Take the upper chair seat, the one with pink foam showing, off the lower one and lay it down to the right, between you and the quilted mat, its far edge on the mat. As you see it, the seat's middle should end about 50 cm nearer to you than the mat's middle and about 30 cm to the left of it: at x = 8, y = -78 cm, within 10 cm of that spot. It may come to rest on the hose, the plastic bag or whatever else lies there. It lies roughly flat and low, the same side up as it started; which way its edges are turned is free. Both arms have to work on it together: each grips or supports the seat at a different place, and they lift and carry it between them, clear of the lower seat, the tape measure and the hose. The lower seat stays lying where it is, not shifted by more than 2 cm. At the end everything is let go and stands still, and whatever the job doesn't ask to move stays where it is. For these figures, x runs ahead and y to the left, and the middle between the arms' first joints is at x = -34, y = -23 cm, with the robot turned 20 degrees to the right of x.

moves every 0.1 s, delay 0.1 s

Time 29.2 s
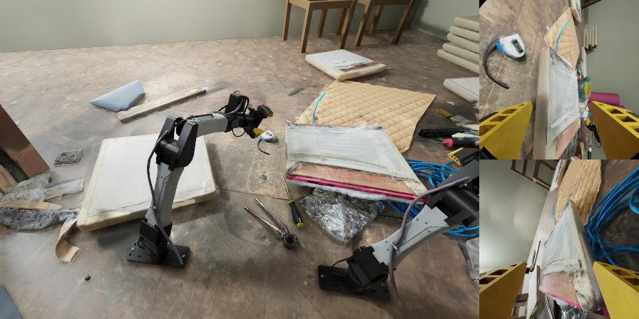C542 R679629385477530593546587483091 L535636459579539547543410502082

L501497500
L501497500
L501497500
hold
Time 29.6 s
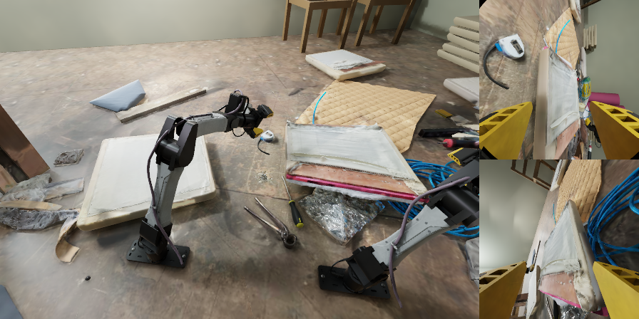C542 R679629385477530593546587483091 L535636459579539547543410502082

hold
hold
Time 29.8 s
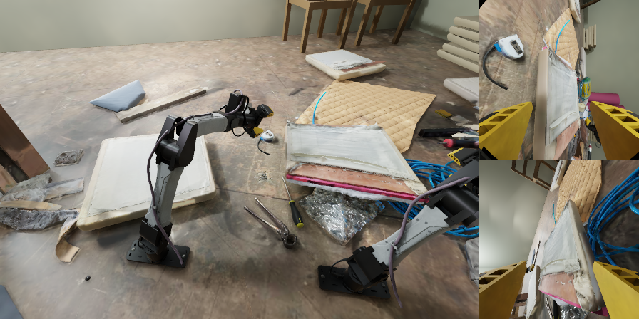C542 R679629385477530593547587483091 L535635459579539547543410502082

hold
hold
